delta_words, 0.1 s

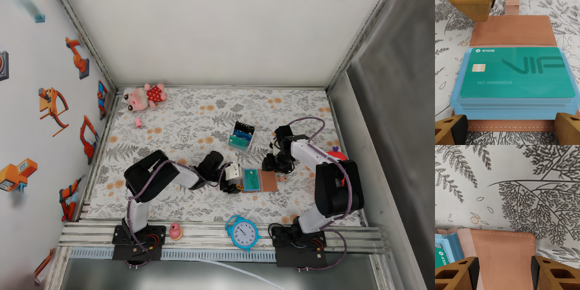R 219 915 382, -21 98 1, 98 21 -3, 41. L 86 933 346, 85 52 4, 5 0 -100, 66. Camera 946, -1 87 48, 100 1 0

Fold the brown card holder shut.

R right 4 down 16 near 1 tipnear 1 tipright 2 close 1 L right 0 close 1
